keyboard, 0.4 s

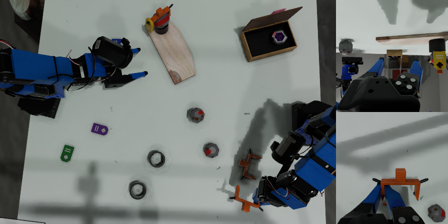R 192 645 -86, -22 93 -30, -93 -11 35, 4. L -67 648 214, 85 50 19, -22 0 98, 51. Camera 722, 0 99 16, 100 0 0

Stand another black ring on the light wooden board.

R> x4 L> d8 f5 s48 k1 e11 j2
